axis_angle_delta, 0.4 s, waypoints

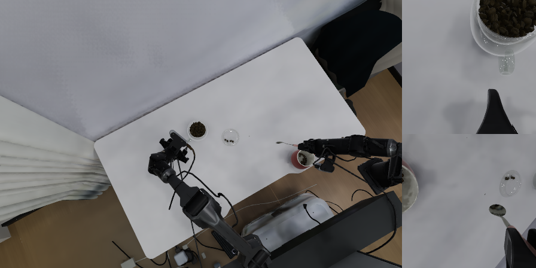R 240 -68 250, 38 40 -84, 49 68 54, 10. L 508 340 111, 23 -53 -82, -92 -38 -1, 45. Camera 273 373 1335, 19 -11 -98, -49 -87 0

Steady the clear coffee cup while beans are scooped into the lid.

right position: -4.7 -3.8 -0.9; rotation: -0.77 0.52 0.35 12.6; gripper: 0.0
left position: -0.5 0.4 0.6; rotation: -0.42 0.79 -0.46 0.6; gripper: 4.5
